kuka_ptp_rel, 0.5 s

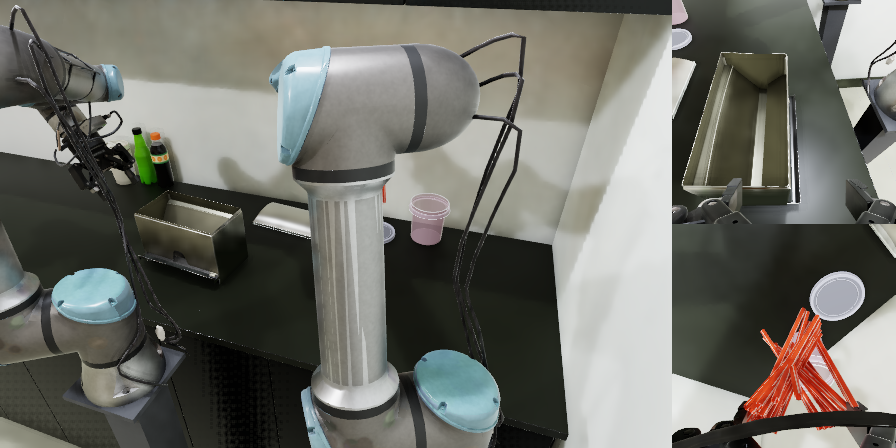R joints 119 -74 92 -111 -131 84, 544 -51 270, 36 -55 -75, 83 55 -1, 80. L joints 122 -86 105 -86 -117 -46, 328 524 216, -6 -57 -82, -99 11 0, 87. Camera -422 -276 744, 79 27 -54, 31 -95 -1

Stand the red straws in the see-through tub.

R: PTP_REL {A1 -7.01, A2 3.53, A3 -1.72, A4 -7.22, A5 1.62, A6 -8.56}
R: GRIP(40.3)
